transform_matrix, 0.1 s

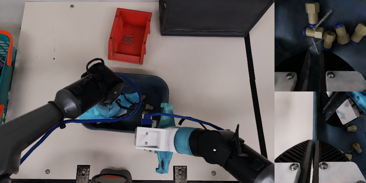R 172 -33 70, 17 59 -79, 99 -8 15, 3. L 219 55 20, -13 3 -99, 37 -93 -8, 16. Camera 110 -25 691, 28 0 -96, 1 -100 0
right matrix: -0.032 0.985 0.169 0.172 0.800 -0.077 0.595 -0.033 0.599 0.154 -0.786 0.070; gripper: 0.003
left matrix: 0.920 0.368 -0.130 0.219 0.375 -0.926 0.032 0.055 -0.109 -0.078 -0.991 0.020; gripper: 0.016

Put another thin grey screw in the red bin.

right matrix: -0.029 0.986 0.163 0.171 0.804 -0.074 0.590 -0.034 0.594 0.148 -0.791 0.068; gripper: 0.000
left matrix: 0.923 0.360 -0.136 0.218 0.367 -0.930 0.028 0.052 -0.117 -0.076 -0.990 0.016; gripper: 0.015
